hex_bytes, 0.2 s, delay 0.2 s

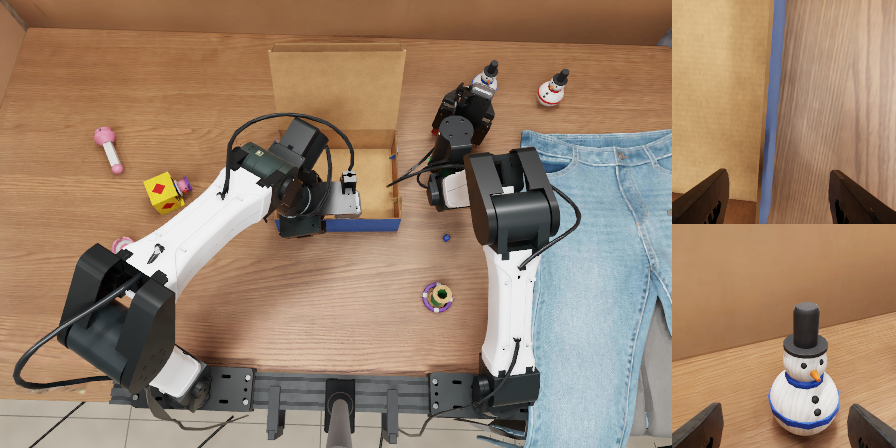R 272 836 569, 41 9 91, 91 3 -42, 55. L -36 792 291, 28 96 8, 8 6 -99, 46. Camera 910, 0 94 33, 100 0 0

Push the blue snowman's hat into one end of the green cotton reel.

7F68068047F58017FE64C8AC8B088D7E89AF7F17F4
